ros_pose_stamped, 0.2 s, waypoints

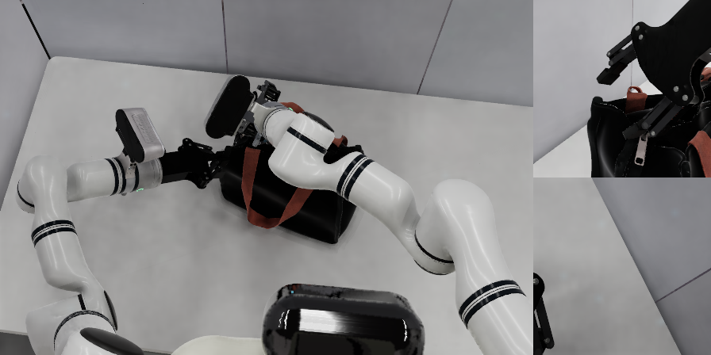R 530 143 204, 60 28 -75, 79 -39 48, 60. L 442 193 165, 49 -72 -50, -83 -56 -1, 7. Camera -85 54 1224, 43 5 -90, 11 -99 0
right_pose: {position: {x: 0.5296, y: 0.1425, z: 0.2036}, orientation: {x: 0.759, y: 0.548, z: 0.346, w: 0.064}}
right_gripper: {position: 0.0596}
left_pose: {position: {x: 0.4420, y: 0.1928, z: 0.1652}, orientation: {x: 0.764, y: -0.408, z: 0.442, w: 0.233}}
left_gripper: {position: 0.0065}

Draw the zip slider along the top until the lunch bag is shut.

right_pose: {position: {x: 0.5268, y: 0.1338, z: 0.2006}, orientation: {x: 0.749, y: 0.560, z: 0.349, w: 0.060}}
left_pose: {position: {x: 0.4422, y: 0.1929, z: 0.1648}, orientation: {x: 0.765, y: -0.406, z: 0.442, w: 0.232}}
left_gripper: {position: 0.0000}
